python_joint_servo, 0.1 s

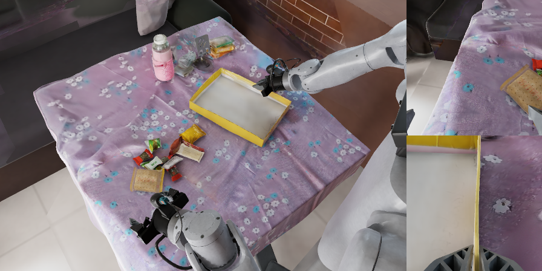R joints -42 -13 -5 -80 93 -9 -5, 469 -476 33, 78 -4 -62, -5 -100 1, 3. L joints 96 -55 -82 -127 -51 53 29, 460 205 183, 81 -9 -57, -14 -99 -3, 83. Camera 170 431 959, 30 -51 -80, -85 -52 2
right.servo_j([-0.737, -0.234, -0.088, -1.393, 1.623, -0.156, -0.089])
right.gripper.move(0.003)
left.servo_j([1.679, -0.956, -1.438, -2.213, -0.895, 0.919, 0.509])
left.gripper.move(0.083)

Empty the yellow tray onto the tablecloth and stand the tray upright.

right.servo_j([-0.737, -0.234, -0.088, -1.392, 1.624, -0.158, -0.089])
right.gripper.move(0.030)
